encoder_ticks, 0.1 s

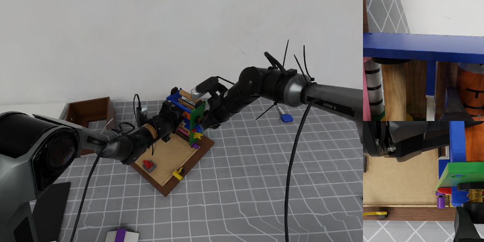R joints 28 113 -87 21 42 -31, 405 -23 139, 25 42 -88, 73 -67 -11, 21. L joints -22 122 -52 24 -53 -104, 456 51 133, 74 -65 -19, 14 -12 98, 28. Camera 11 38 597, 66 2 -75, 0 -100 -3
2366,3338,1062,2291,2531,1698,21,1803,3432,1456,2319,1442,867,28

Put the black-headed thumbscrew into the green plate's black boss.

2305,3391,1007,2459,2631,1595,0,1803,3432,1456,2319,1442,867,0
